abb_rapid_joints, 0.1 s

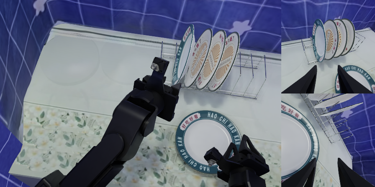R joints 12 8 8 -105 50 12 21, 394 -187 81, 94 -2 -34, 28 -51 81, 39. L joints 17 -6 -36 102 16 18 -48, 478 3 184, 80 -39 -45, -38 -92 12, 38. Camera 110 19 811, 47 7 -88, 15 -99 0
T_ROB_R: MoveAbsJ [12.4,7.7,8.3,-105.5,50.1,12.4,21.3], vmax, fine, tool0;
T_ROB_R: g_MoveTo 39.4;
T_ROB_L: MoveAbsJ [16.9,-6.2,-35.6,102.3,16.4,17.8,-47.7], vmax, fine, tool0;
T_ROB_L: g_MoveTo 37.7;

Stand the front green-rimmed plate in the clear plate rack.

T_ROB_R: MoveAbsJ [17.3,7.5,11.6,-108.7,61.8,14.9,18.7], vmax, fine, tool0;
T_ROB_R: g_MoveTo 40.3;
T_ROB_L: g_MoveTo 38.1;
